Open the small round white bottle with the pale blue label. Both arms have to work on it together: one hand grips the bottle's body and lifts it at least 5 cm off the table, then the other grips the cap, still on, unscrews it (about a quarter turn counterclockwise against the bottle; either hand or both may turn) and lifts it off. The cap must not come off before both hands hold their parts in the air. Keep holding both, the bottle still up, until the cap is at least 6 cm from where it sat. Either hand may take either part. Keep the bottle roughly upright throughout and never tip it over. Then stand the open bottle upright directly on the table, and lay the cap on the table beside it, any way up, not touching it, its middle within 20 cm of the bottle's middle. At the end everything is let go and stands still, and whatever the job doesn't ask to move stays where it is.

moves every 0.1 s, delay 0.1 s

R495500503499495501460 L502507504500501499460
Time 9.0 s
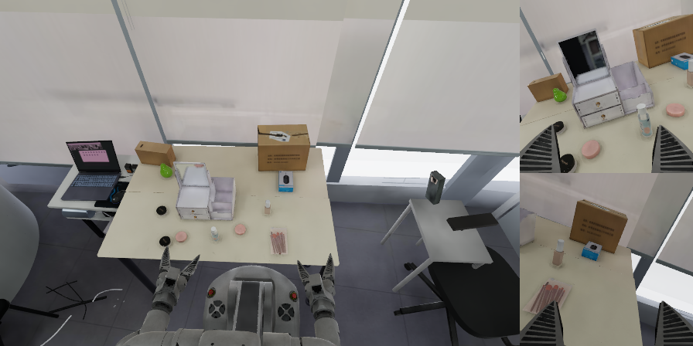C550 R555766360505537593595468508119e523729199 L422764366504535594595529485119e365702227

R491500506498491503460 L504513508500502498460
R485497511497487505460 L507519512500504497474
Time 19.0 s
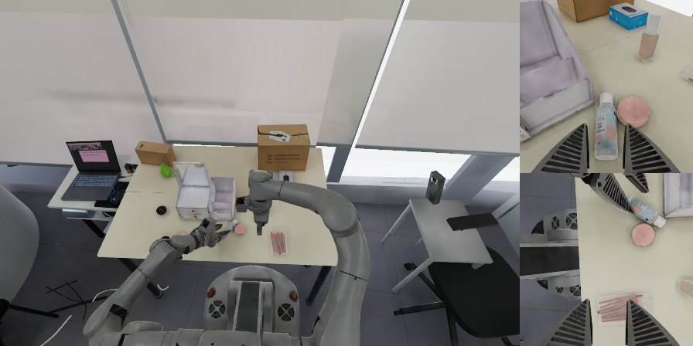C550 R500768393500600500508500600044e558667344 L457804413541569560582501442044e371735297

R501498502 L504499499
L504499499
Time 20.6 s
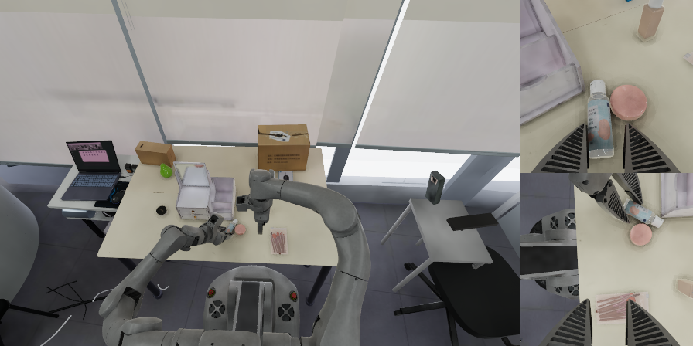C550 R500768393500600501508499600044e558666343 L461811413536580548581499442045e378735311

L495503507493499506500
L500502505492500506500e515486532
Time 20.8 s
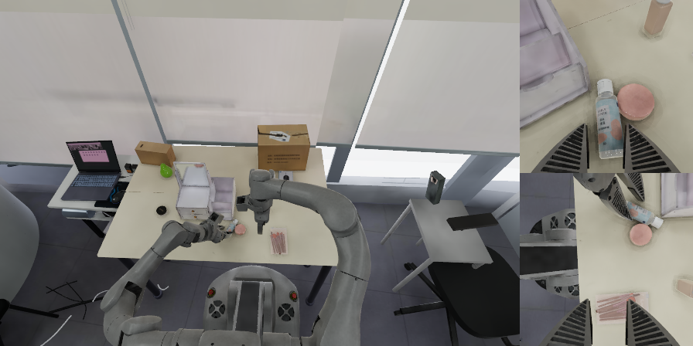C550 R500768393500600501508499600044e558666343 L459812414532583545582500442045e380732316

L499499505496500504500e505484521
L495497509496499505500
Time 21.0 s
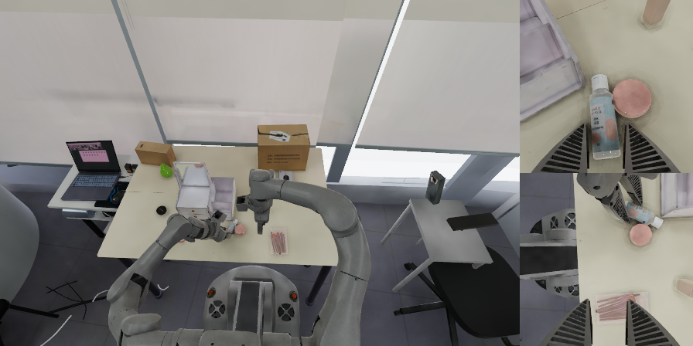C550 R500768393500600501508499600044e558666343 L461813414530587540581499442045e384730322

L495502505493499506500
L499500504494500505500
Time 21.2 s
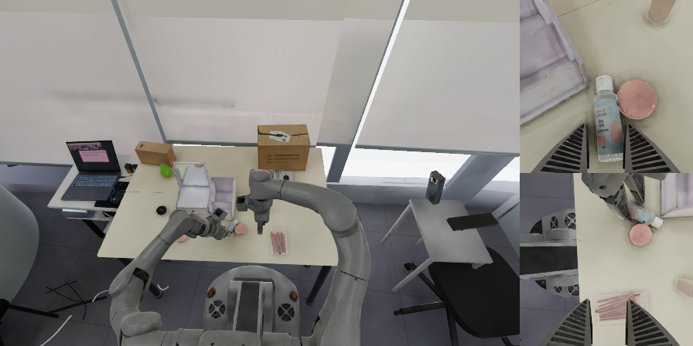C550 R500768393500600501508499600044e558666343 L460813414527589537582499442045e385728325

L500500500500500500500
L500500500500500500500
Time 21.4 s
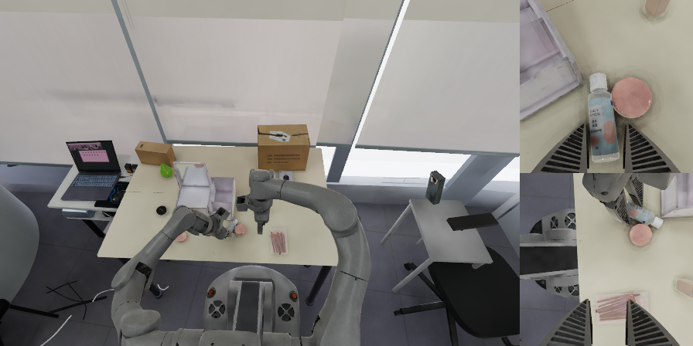C550 R500768393500600501508499600044e558666343 L461813413527590535581499442045e386726328

L499504492497501502500
L497496499
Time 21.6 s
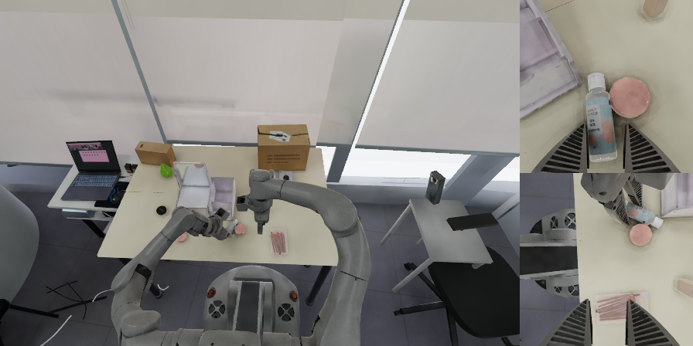C550 R500768393500600501508499600044e558666343 L462814412527590534581497442045e386726327

L494498502
L496500500
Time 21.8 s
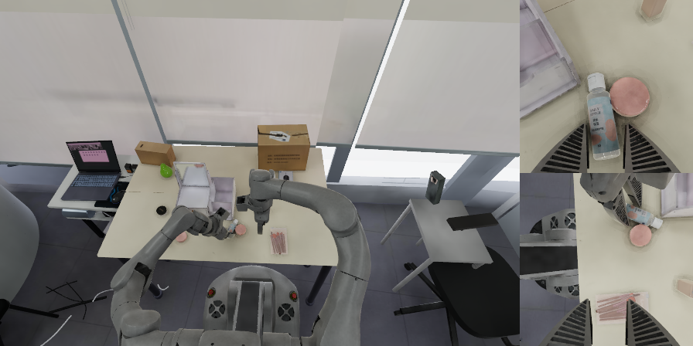C550 R500768393500600501508499600044e558666343 L462813412527590534581498441045e386725328

L497500500
L497500500
L497500500
